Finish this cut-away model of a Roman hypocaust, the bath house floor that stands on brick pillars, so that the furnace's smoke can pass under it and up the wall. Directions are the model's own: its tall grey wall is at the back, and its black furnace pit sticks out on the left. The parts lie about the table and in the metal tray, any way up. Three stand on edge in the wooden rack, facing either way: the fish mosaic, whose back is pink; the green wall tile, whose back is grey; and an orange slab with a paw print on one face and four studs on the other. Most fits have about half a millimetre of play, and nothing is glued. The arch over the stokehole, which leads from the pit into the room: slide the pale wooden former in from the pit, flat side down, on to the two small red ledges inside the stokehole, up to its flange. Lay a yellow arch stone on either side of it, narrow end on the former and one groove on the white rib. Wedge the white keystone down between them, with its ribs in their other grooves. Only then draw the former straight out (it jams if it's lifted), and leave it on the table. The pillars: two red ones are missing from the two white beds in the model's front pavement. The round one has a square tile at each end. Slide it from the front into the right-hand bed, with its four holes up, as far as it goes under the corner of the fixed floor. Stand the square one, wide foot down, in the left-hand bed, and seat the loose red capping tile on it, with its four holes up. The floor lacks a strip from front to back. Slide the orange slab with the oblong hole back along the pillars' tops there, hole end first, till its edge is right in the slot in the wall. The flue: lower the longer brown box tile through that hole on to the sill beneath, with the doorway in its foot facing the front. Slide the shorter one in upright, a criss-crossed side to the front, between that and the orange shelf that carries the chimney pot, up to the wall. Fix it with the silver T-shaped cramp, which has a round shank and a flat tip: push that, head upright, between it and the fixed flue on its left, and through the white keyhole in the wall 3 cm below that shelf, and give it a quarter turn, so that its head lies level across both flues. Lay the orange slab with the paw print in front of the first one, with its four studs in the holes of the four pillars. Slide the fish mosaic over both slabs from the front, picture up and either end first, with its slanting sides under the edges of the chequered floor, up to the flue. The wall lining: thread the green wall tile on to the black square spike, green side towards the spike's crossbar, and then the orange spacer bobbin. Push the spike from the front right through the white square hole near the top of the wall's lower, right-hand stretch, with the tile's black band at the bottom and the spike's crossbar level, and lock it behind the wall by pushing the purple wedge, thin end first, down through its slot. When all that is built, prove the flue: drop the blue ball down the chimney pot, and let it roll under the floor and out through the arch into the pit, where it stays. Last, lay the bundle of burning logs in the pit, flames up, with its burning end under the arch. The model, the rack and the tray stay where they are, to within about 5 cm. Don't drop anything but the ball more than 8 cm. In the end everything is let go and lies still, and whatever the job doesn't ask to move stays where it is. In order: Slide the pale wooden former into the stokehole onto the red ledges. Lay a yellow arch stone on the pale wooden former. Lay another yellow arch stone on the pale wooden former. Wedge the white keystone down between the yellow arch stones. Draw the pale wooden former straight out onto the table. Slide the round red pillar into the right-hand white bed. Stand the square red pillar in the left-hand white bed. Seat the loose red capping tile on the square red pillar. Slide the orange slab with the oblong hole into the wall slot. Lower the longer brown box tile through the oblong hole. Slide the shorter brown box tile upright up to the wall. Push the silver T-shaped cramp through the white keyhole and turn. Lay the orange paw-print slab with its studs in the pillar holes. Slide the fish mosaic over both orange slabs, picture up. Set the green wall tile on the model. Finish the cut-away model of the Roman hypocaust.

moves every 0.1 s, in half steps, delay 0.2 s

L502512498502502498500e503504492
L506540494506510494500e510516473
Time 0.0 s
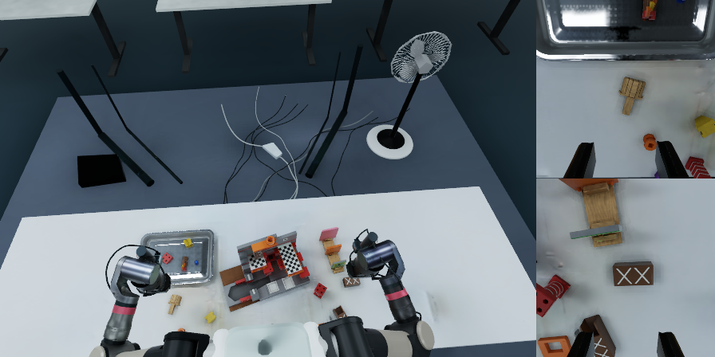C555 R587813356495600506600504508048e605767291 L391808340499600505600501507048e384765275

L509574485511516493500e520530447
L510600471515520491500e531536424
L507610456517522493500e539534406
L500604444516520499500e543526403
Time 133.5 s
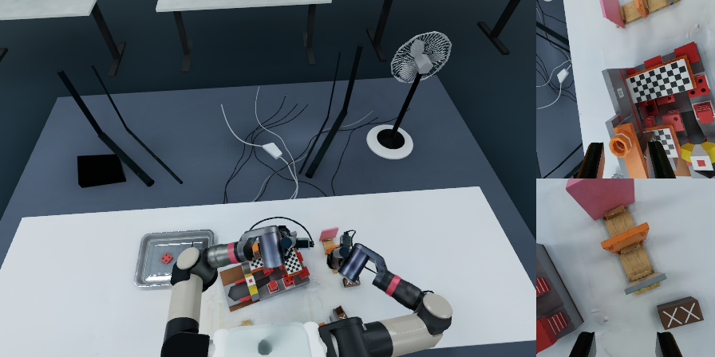C555 R569813368498594534598508484046e615743300 L511775377521588543514541410033e439747337

L375558620487400451500e456572463
L334582615487392453500e453574455
L295606594487386459500e452574444
L261630565488382465500e452572437
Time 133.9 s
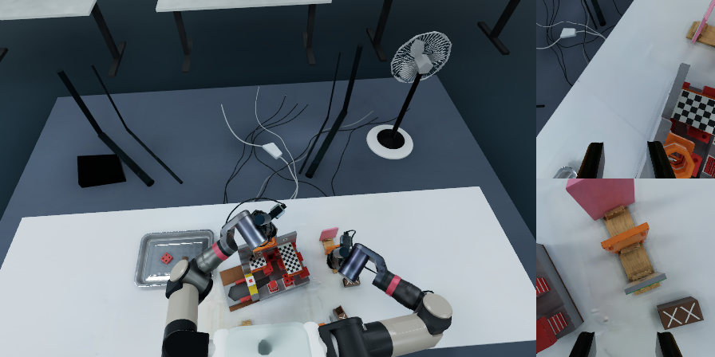C555 R569813368498594534598508484046e615743300 L487785402519584552580517443033e432760330

L240644526490384473500e453568431
L227652483489388481500e453560427
L233648441491396489500e457550425
L254634411492408497500e463542427
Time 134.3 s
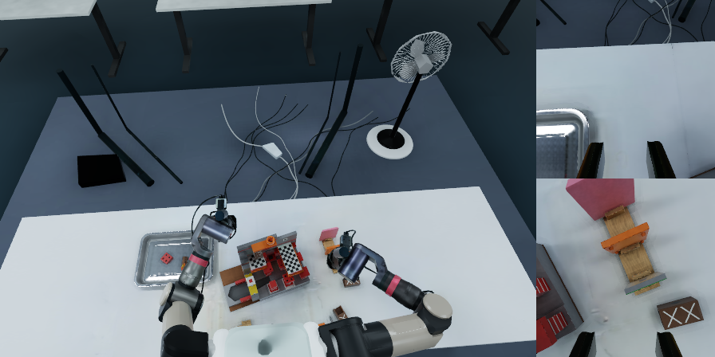C555 R569813368498594534598508484046e615743300 L435812410492585552597496523033e422774317

L285616395494422504500e471534434
L325590396494436506500e476524444
L374564411496454506500e483516459
L426536445498474504500e490510475
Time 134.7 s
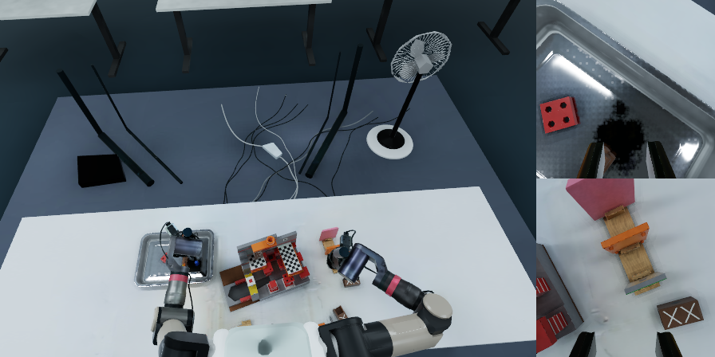C555 R569813368498594534598508484046e615743300 L391835391465587535568498573033e416781305

L472516476498490500500e497504490
L494502496
hold
hold
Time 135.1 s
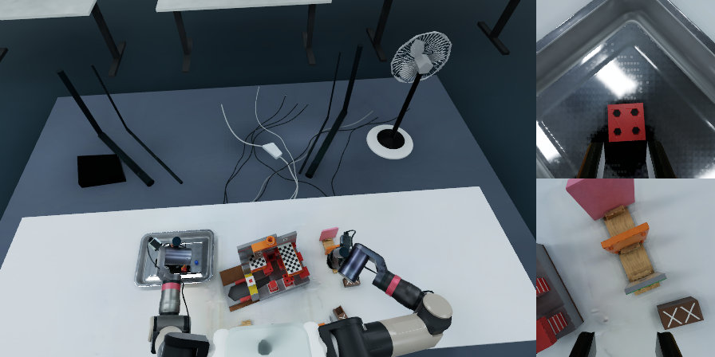C555 R569813368498594534598508484046e615743300 L381840384460587530560500580033e414782301

hold
L500508504500500500515
L496514506500498500515
L496518506500498500509
L498516506
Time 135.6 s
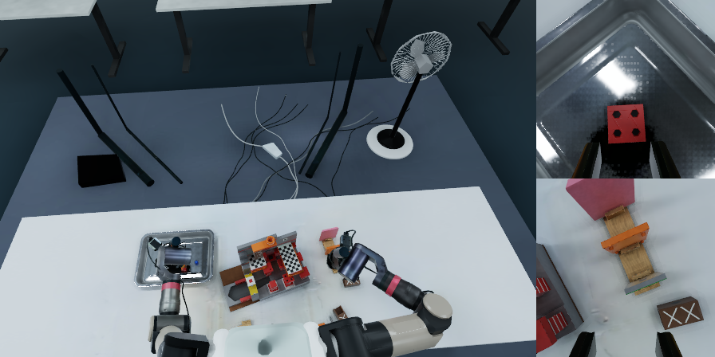C555 R569813368498594534598508484046e615743300 L381841384460587529559500581046e414782301

L496516506
L495518508500498500500
L493518508
L496514506
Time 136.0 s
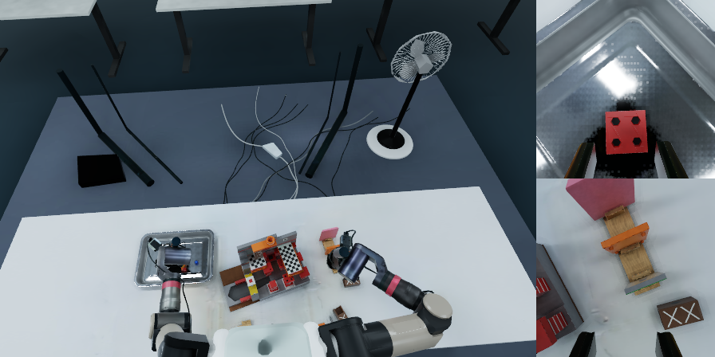C555 R569813368498594534598508484046e615743300 L379844385460587529558500581047e415781303

L496516506500498500500
L493516508
L494516506
L494514506
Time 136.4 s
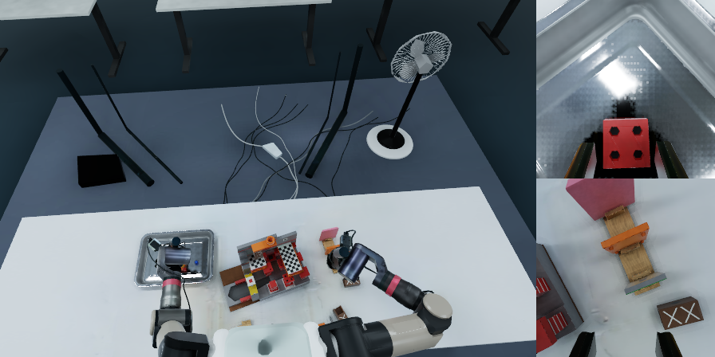C555 R569813368498594534598508484046e615743300 L378848386460587529557500582047e415780306

L496508504500498502460
L498502502500498502460
L502500502500500500461
L502502500500500500461
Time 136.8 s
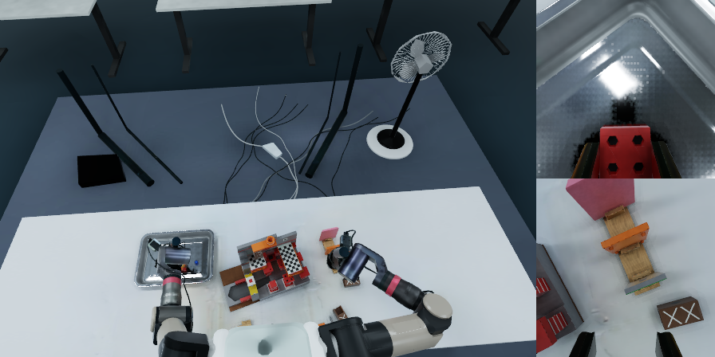C555 R569813368498594534598508484046e615743300 L377849387459587528556500583040e416779308

L502500500500500500461
L502494500
L502484500
L500480500
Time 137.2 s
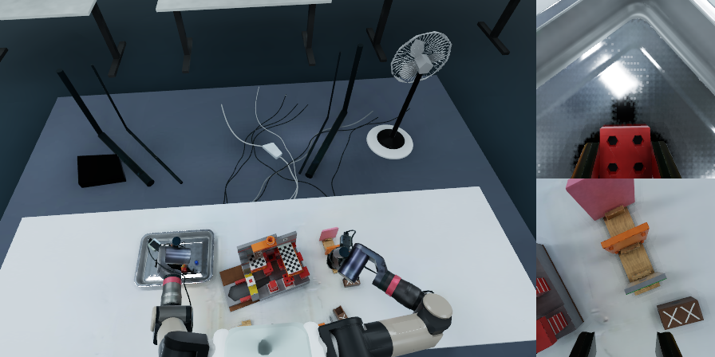C555 R569813368498594534598508484046e615743300 L377849387459587528556500583040e416779308

L498480500
L496480498
L498480498
L496480498
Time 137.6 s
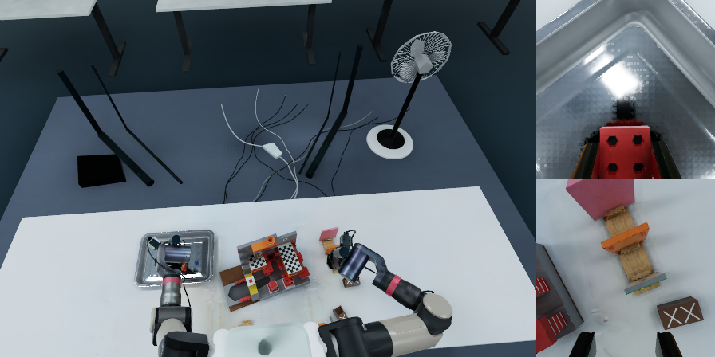C555 R569813368498594534598508484046e615743300 L378845387459587528557500582040e415779307

L498484500
L496492500
hold
hold
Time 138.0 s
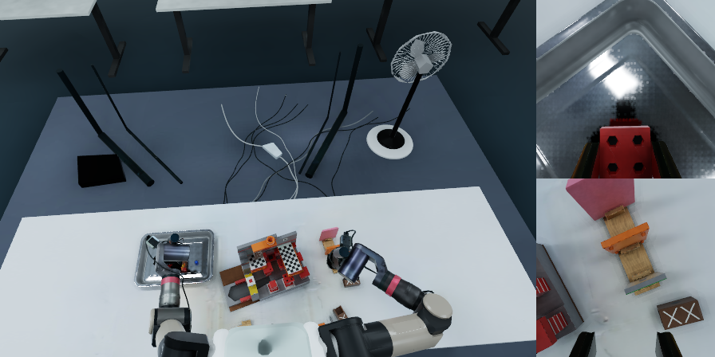C555 R569813368498594534598508484046e615743300 L378842387459587528557500582040e414779306

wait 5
L500466500
L500430500
L500410506
L500414502
L500448502
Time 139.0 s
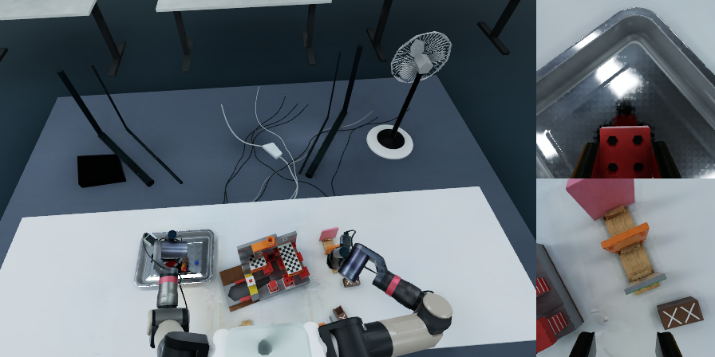C555 R569813368498594534598508484046e615743300 L377831387459587528556501583040e413779306

L500482504
hold
hold
L513494511502506498490e502498504
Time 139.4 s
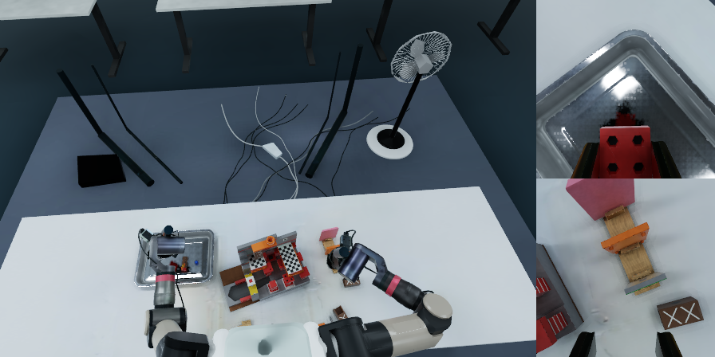C555 R569813368498594534598508484046e615743300 L377824387459587528556500583040e411778306

L550474538506520496490e503494510
L599446569510538495490e505488520
L650418587515558493490e506482530
L694398586517574491490e507478537
L734386566517588493490e509474541
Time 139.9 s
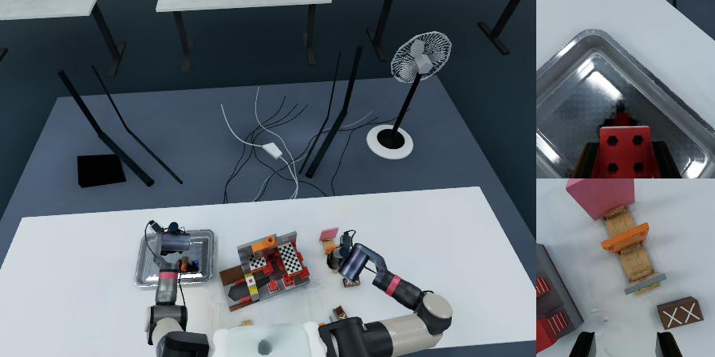C555 R569813368498594534598508484046e615743300 L396815398472586542576493565040e412776309

L763382530516600497490e511470543
L774388481514608503490e511466543
L766404428512612507490e511464541
L743424385511614511490e511464539
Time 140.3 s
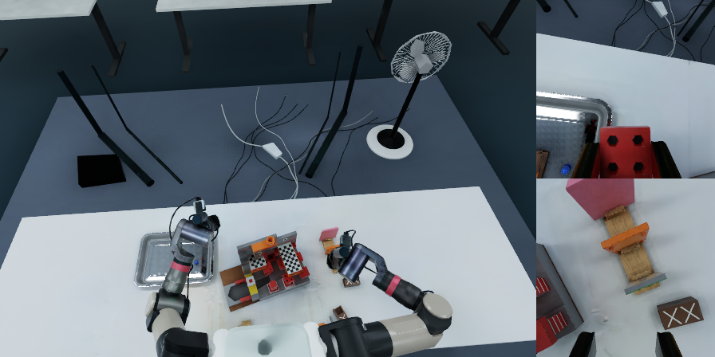C555 R569813368498594534598508484046e615743300 L448793404511581557599486500040e414770317

L703448350507610515490e510466535
L658470333505602518490e510466531
L614486336505592518490e508468527
L572498353501576516490e507474521
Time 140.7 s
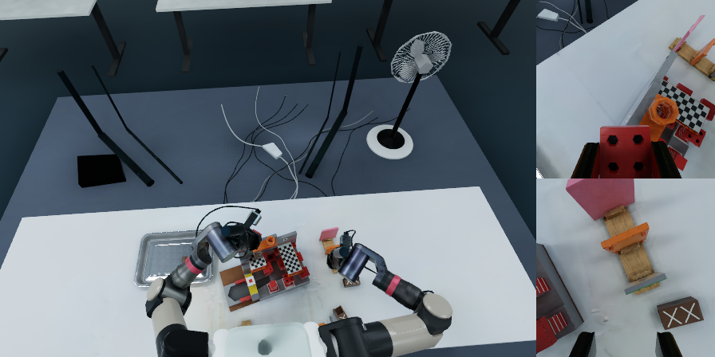C555 R569813368498594534598508484046e615743300 L491781375544582537569496428040e416764324

L540504387501556514490e505480514
L519504433501532508490e503488508
L506502474500512504490e502494504
L500500494
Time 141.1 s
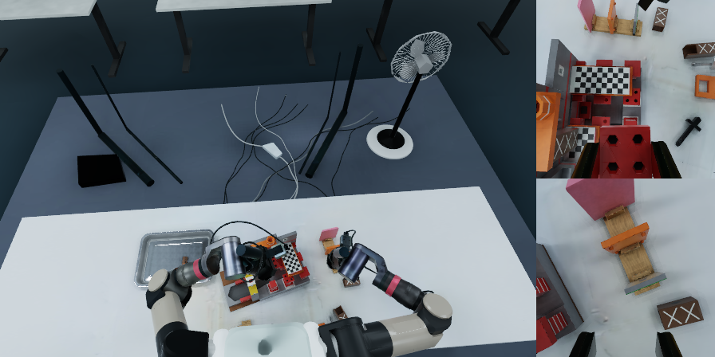C555 R569813368498594534598508484046e615743300 L502781352548586518534501406040e417760327

hold
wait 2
L506524506500500498490e499512492
L511586517496498496490e494544468
L509662519494496498490e492576437
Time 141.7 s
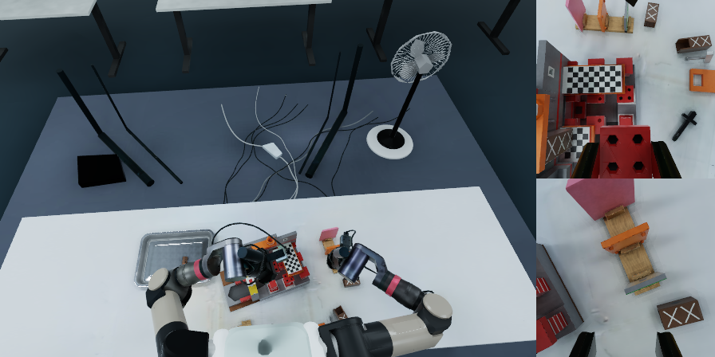C555 R569813368498594534598508484046e615743300 L502782352548586518533502405040e417762325

L498710502e492588415
L490706477500500504490e492578413
L486646469500502506490e494550435
L494562477e498522470
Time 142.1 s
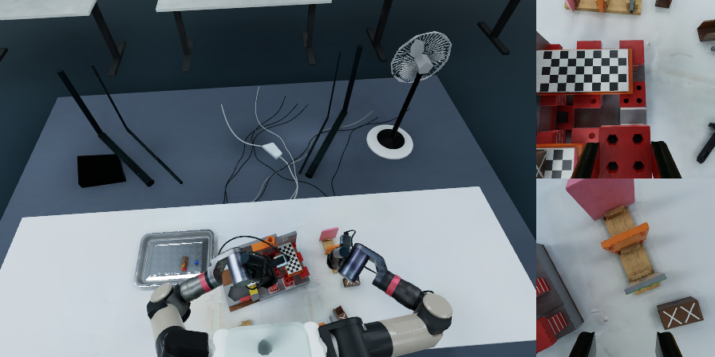C555 R569813368498594534598508484046e615743300 L502819354548585519534502406040e416773315

L500512496
hold
hold
hold
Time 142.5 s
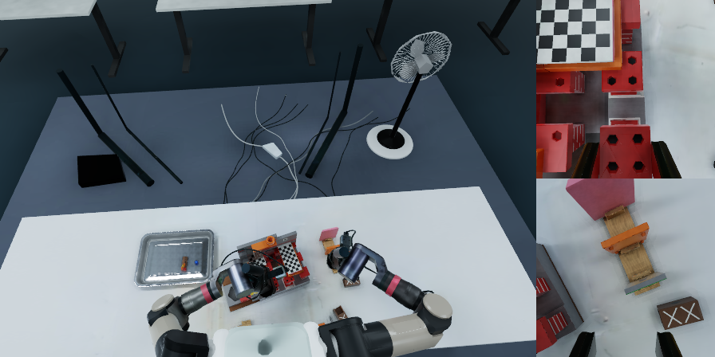C555 R569813368498594534598508484046e615743300 L502827351547587517533501406040e416777310

L502500504494500504490
L503498508483500507490
L505496512479500509490
L505496514481500509490
L503502508490500505490
L502506504
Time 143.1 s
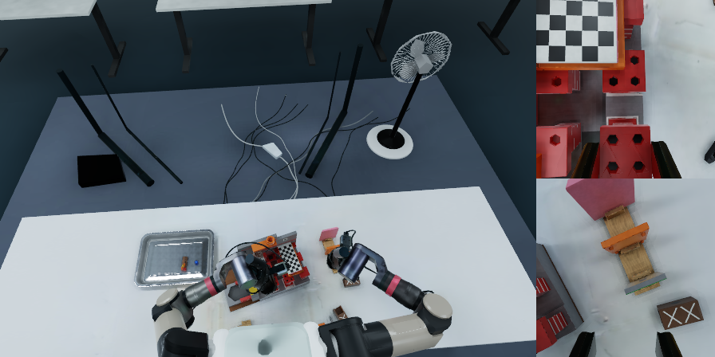C555 R569813368498594534598508484046e615743300 L502827352542591506533490406040e420776314

L500508500
L500508498
L500508498
L500510498
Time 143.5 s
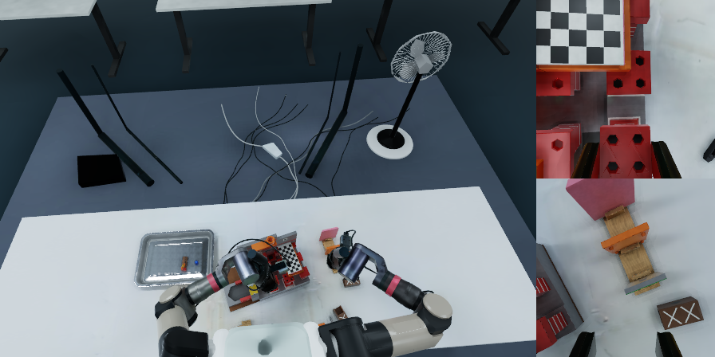C555 R569813368498594534598508484046e615743300 L502828353541591505533490406040e422775316

L498506496
L498504494
L498502494
L496502494
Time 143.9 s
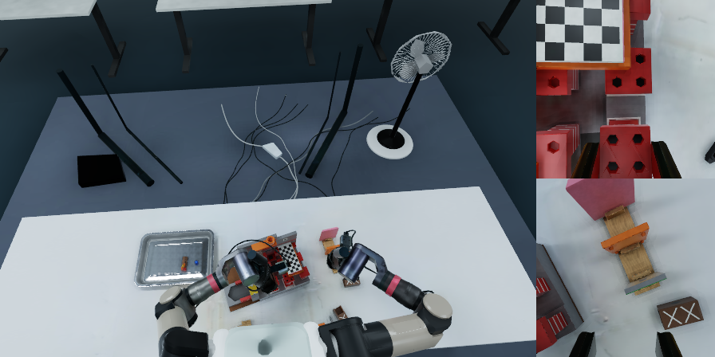C555 R569813368498594534598508484046e615743300 L502829352541591505533490406040e421776315

L496500494
L496500494
L496500496
L496502496508500497490
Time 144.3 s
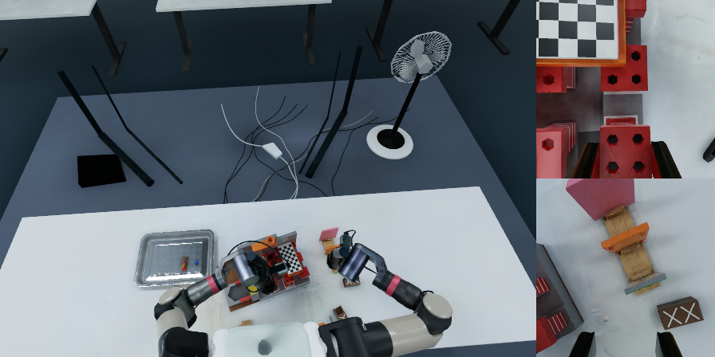C555 R569813368498594534598508484046e615743300 L502829351542591505533490406040e420776314

L496504496515500493490
L496506494510500495490
L498506496510500495490
L500504498517500493490
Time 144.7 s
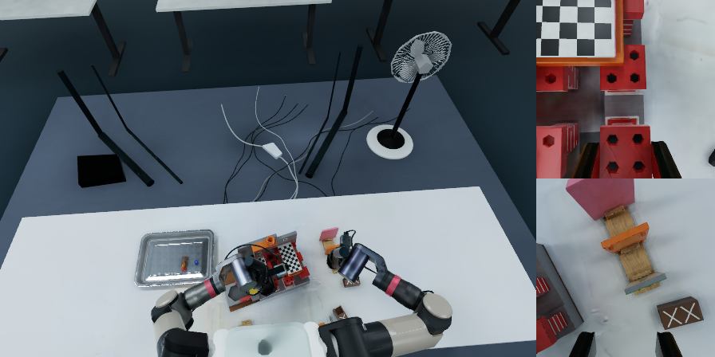C555 R569813368498594534598508484046e615743300 L501829351545589511533495406040e418777311

L498504496510500495490
L498504498
L500502502
L500502504
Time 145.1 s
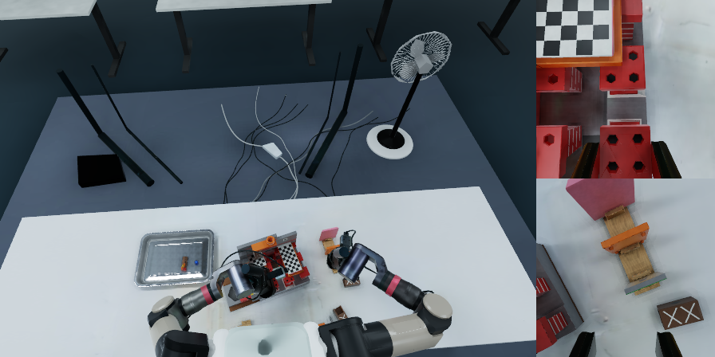C555 R569813368498594534598508484046e615743300 L502830351548586517533501406040e416779308

hold
hold
hold
hold
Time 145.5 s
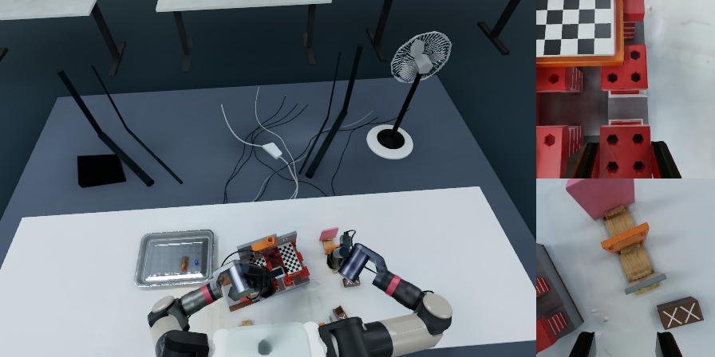C555 R569813368498594534598508484046e615743300 L501830351548586517533501406040e416779308

L502500500500500500514
L500500500500500500507
L500500500500500500506
hold
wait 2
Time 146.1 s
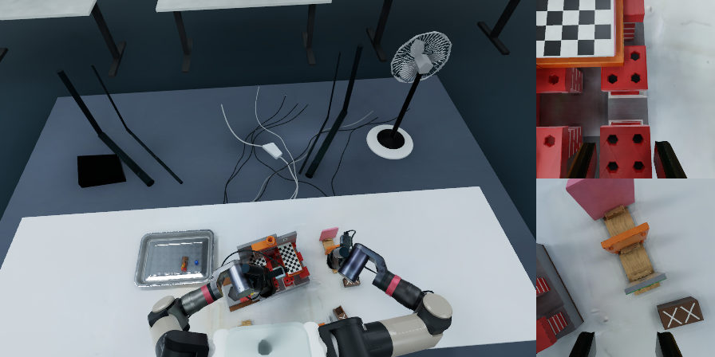C555 R569813368498594534598508484046e615743300 L502830351548586517533500406046e415778308

L482466493
L463434487
L472452494
L492486499
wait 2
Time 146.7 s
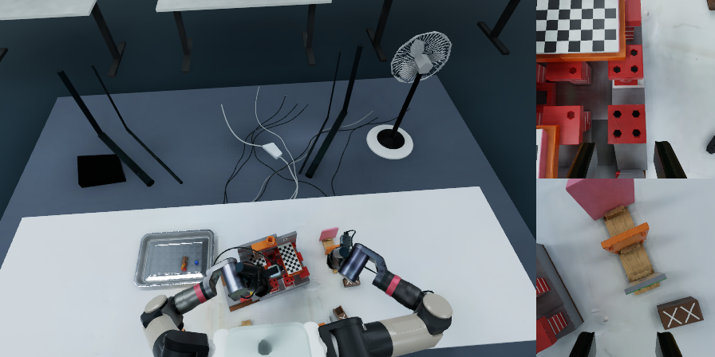C555 R569813368498594534598508484046e615744300 L497822350548586517533501406046e411776308

R496506496500502500500e498504498
R491518481496508502500e496516498
R481538459490516503500e490532493
R470552440486522505500e485546491
R459562427482526505500e479556488
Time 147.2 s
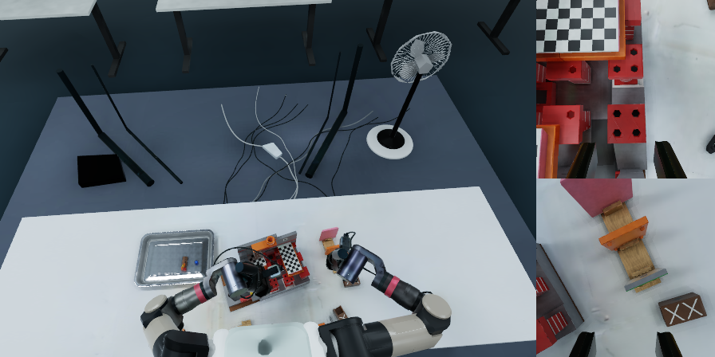C555 R567816364499595532597508477046e614747300 L497822350548586517533501406046e411776308

R452564416482530505500e473564486
R440558410484532505500e467568482
R434552405484534505500e461570477
R428542407485536507500e458570477
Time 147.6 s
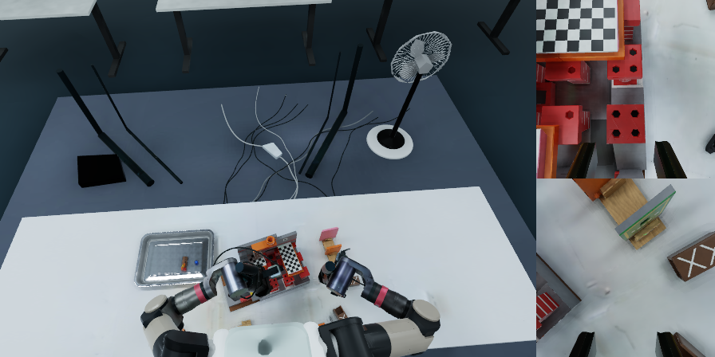C555 R558828348502598520589507455046e609759297 L497822350548586517533501406046e411776308

R426532409488536505500e454566475
R428522415490534505500e452560475
R431512425494532506500e454552477
R440504436496530504500e458544477
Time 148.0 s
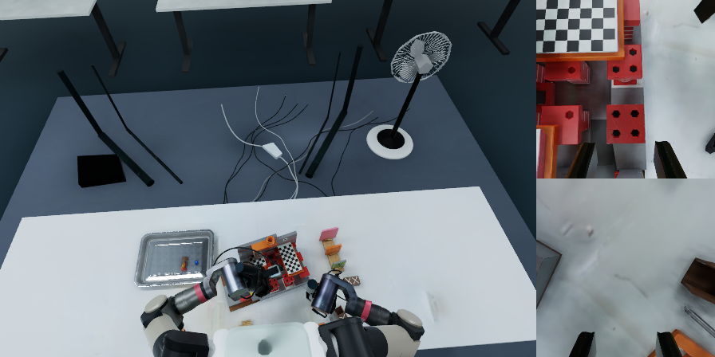C555 R545835330503599511573505432046e600772293 L497822350548586517533501406046e411776308

R449498448496524504500e461536481
R460496463496518504500e471526486
R475498478498510504500e483514491
R491500489e494506496
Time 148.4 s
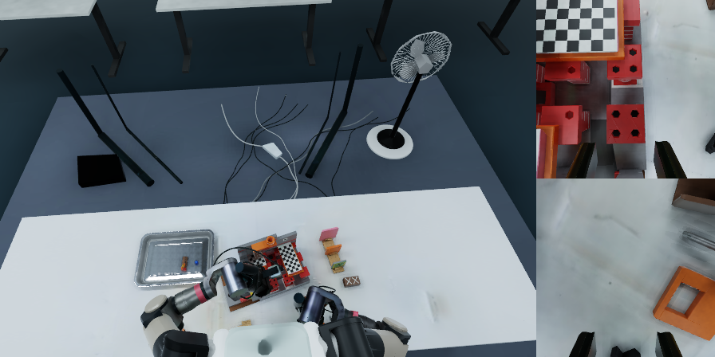C555 R535835320503600508559505419046e593779289 L497822350548586517533501406046e411776308

R498500496
hold
hold
hold
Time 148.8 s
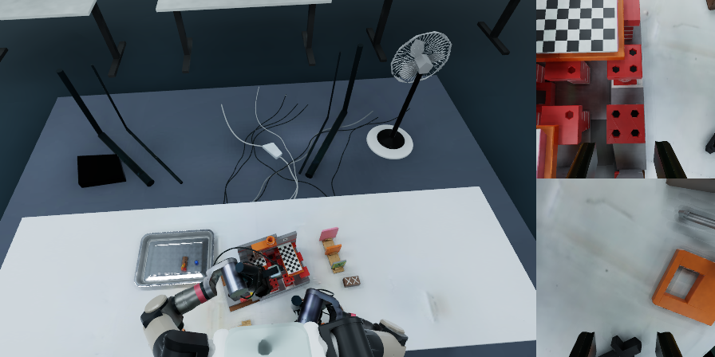C555 R533835318502600507558505418046e593779286 L497822350548586517533501406046e411776308

R509504491500508500500e509496489
R534516466496524502500e533480462
R561526436492540503500e559456434
R574524419490546503500e568438423
R568514419490542501500e559434430
R546506443494528502500e539452453
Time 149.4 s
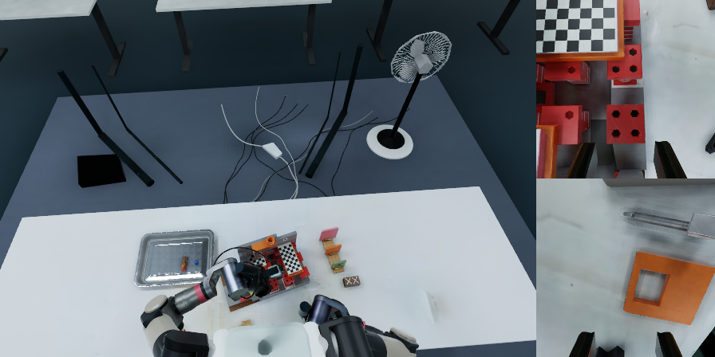C555 R543839308500600503535503406046e600774279 L497822350548586517533501406046e411776308

R520502475498510500500e517476479
R506500494
hold
hold
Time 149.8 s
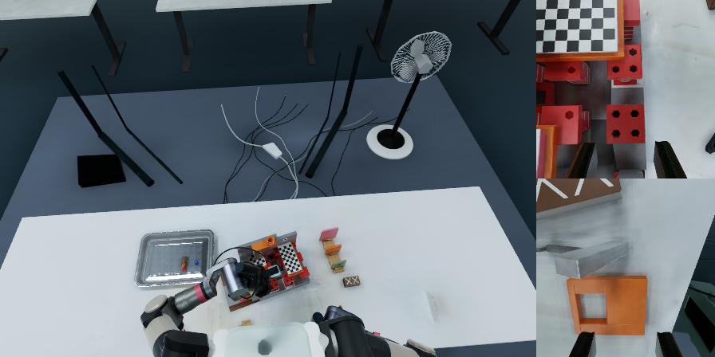C555 R549840301500600500523500403046e606767271 L497822350548586517533500406046e411776308

hold
R500508502
R500516502
R500520502
R500518502
R500518502
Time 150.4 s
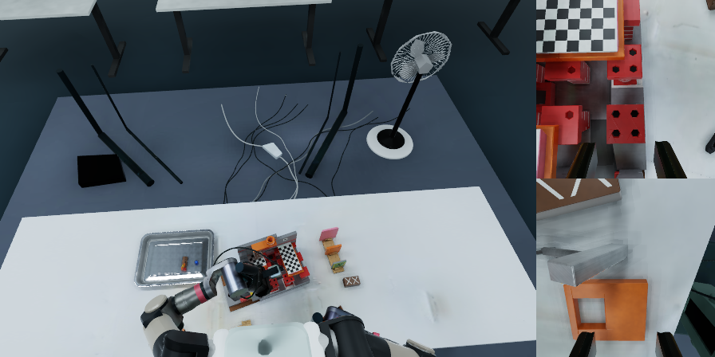C555 R549843301500600500523500403046e605767271 L497822350548586517533500406046e411776308

R498520502
R498520502
R498518502
R498518502
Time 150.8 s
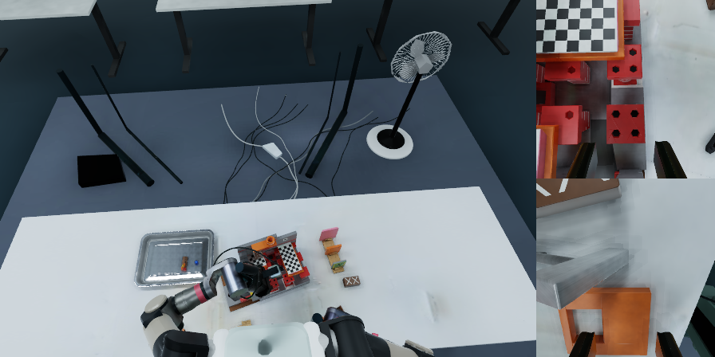C555 R549846301500600500523500403046e605768271 L497822350548586517533500406046e411776308

R498520500
R500520500
R500518502
R498510502
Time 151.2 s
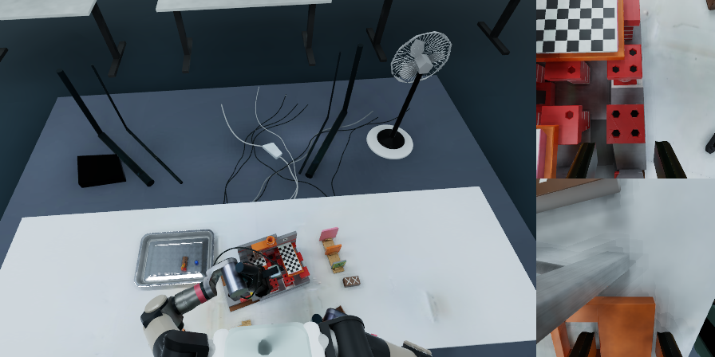C555 R549850301500600500523500403046e604769271 L497822350548586517533500406046e411776308

R498504502500500500460
R498502502500500500460
R498500502500500500460
R500500500500500500460
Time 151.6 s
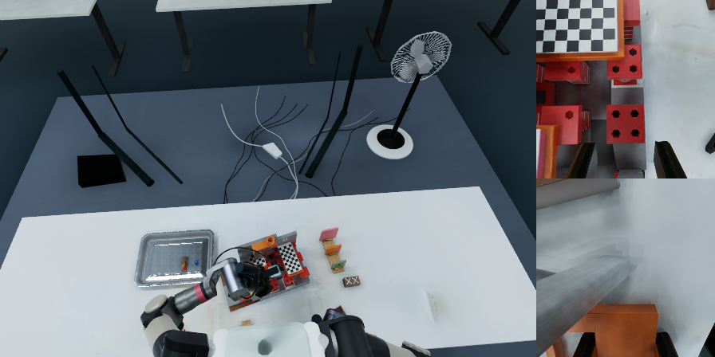C555 R549851301500600500523500403041e603770271 L497822350548586517533500406046e411776308

R500500500500500500460
R500492500
R500484500
R500480500
R502480500
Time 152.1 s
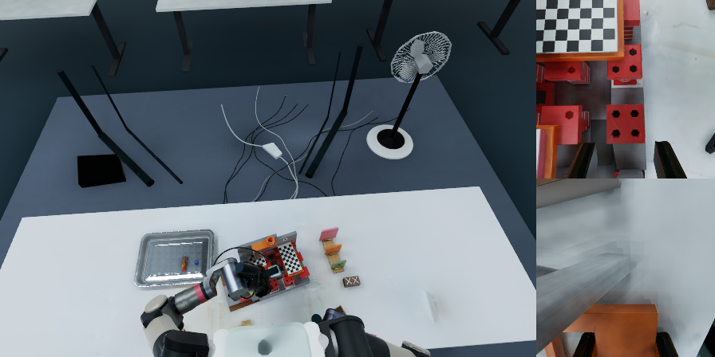C555 R549850301500600500524500403041e604769271 L497822350548586517533500406046e411776308

R502480500
R502480500
R500480498
R502484500
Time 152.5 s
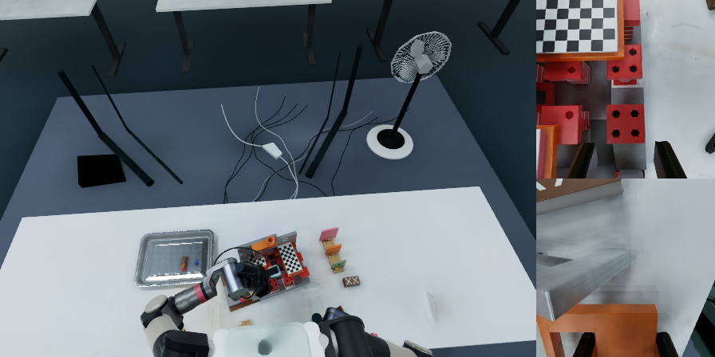C555 R549846301500600500524500403041e604768271 L497822350548586517533500406046e411776308

R502492500
hold
hold
hold
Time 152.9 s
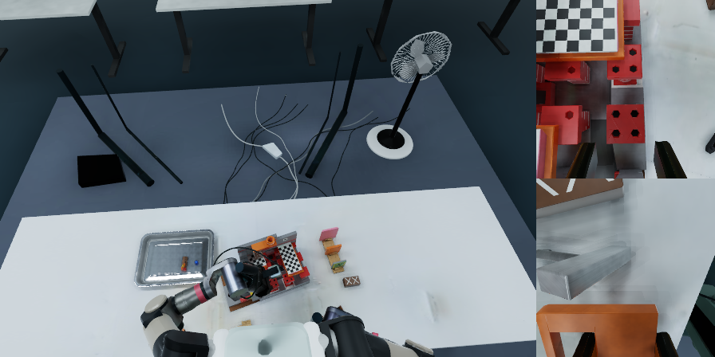C555 R549844301500600500523500403041e605768271 L497822350548586517533500406046e411775309

L500464500
L500430500
L502410506
L500412506
L500448506
L498484506
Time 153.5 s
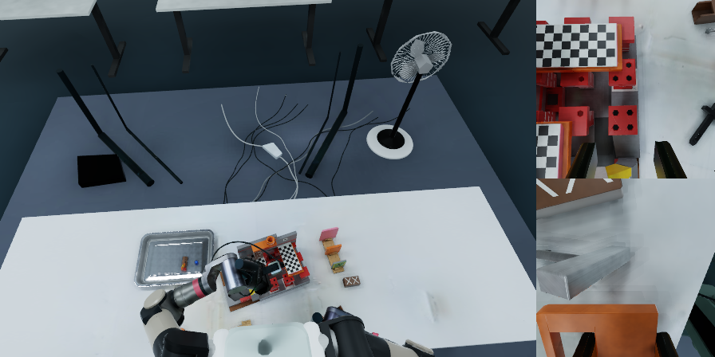C555 R549844301500600500523500403041e605768271 L497806349548586516533500406046e411772313

hold
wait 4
L486504505500496500500e492500493
L448516520498486502500e470500476
L397530537496472504500e443498454
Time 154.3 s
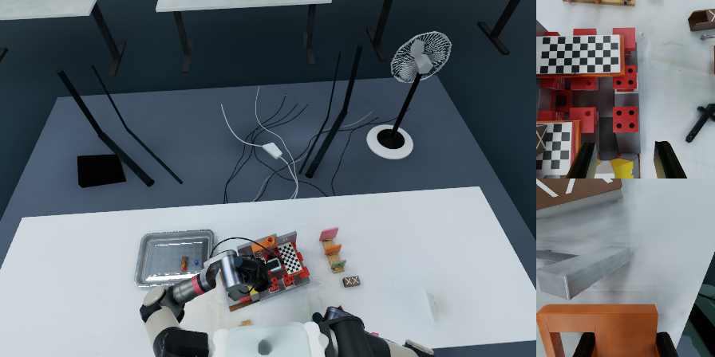C555 R549844301500600500523500403041e605768271 L496805350548586517534500406046e408770313

L344544545495460510500e421490430
L301550540495454516500e408476413
L272544526498454522500e405460403
L261532509500458526500e409442401
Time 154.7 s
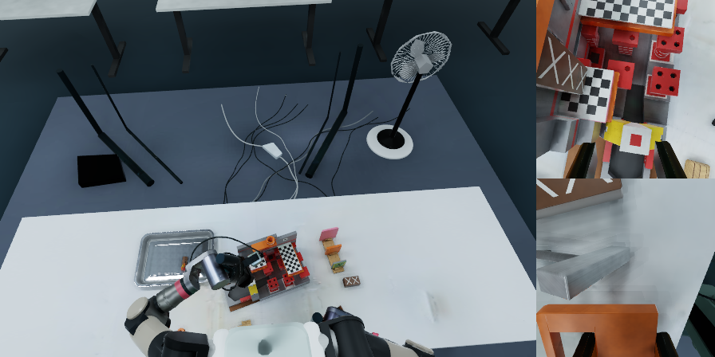C555 R549844301500600500523500403041e605768271 L468812358537589526556501417046e396767301

L268516494502464530500e422428408
L291500483502470532500e437424423
L327486480502480530500e454426441
L373482485500488524500e469438460
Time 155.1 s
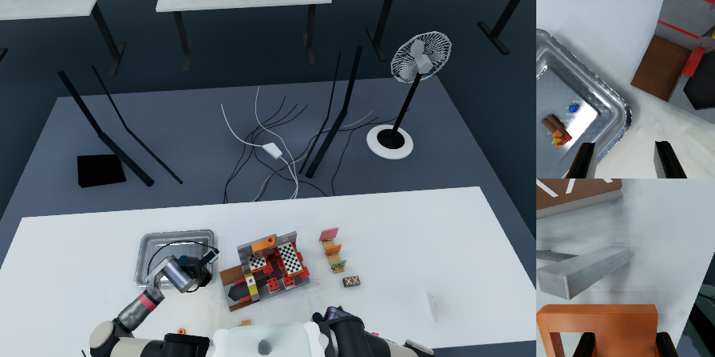C555 R549844301500600500523500403041e605768271 L422815358510594533574515434046e380756285

L424486491501492514500e483462479
L470494496502496506500e493484489
L494500500
hold
